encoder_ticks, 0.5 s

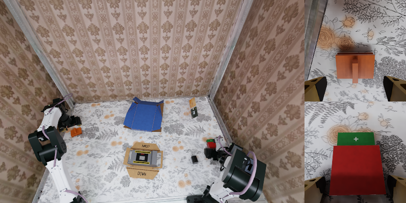R joints -41 88 20 16 -27 -31, 270 -440 17, 71 -1 -71, 0 -100 1, 80. L joints 20 135 119 -64 0 -2, 470 474 75, 16 6 -98, 36 -93 0, 74. Camera -89 -35 896, 67 -4 -74, -7 -100 -1
1586,3045,2275,2229,1736,1696,80,2270,3579,3403,1318,2045,2028,74

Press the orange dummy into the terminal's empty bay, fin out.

1586,2971,2302,2123,1736,1694,80,2268,3573,3370,1345,2045,2025,39
